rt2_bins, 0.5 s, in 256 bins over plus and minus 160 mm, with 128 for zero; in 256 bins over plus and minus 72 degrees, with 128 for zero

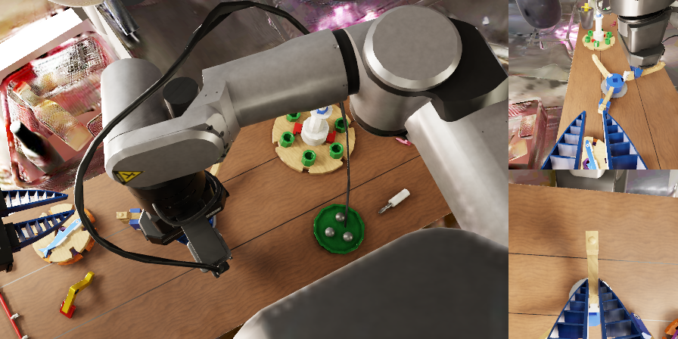R 301 28 211, -24 -2 -97, -10 99 1, 10. L 403 182 296, 2 -86 -51, -100 -3 0, 22. Camera 131 19 878, 32 -16 -93, -45 -89 0

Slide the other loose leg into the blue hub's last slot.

0 129 127 125 128 128 128 255 128 128 128 128 128 128 199
